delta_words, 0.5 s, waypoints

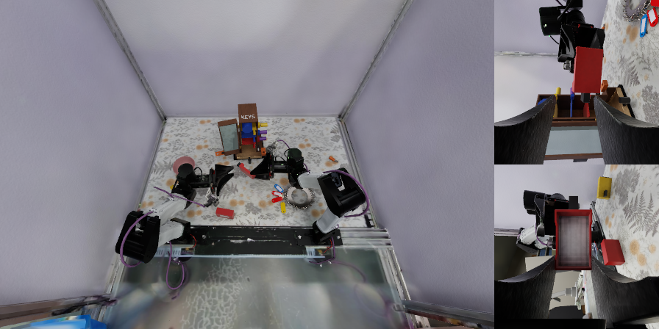R 15 781 415, -100 5 7, 6 99 13, 48. L -85 756 406, 100 4 6, -4 100 -7, 53. Camera 957, -2 86 51, 100 2 0

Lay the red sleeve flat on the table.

R left 2 down 22 away 4 tipaway 23 ccw 9 tipright 9 close 43 L left 13 down 40 near 29 tipnear 25 ccw 8 tipleft 14 open 1
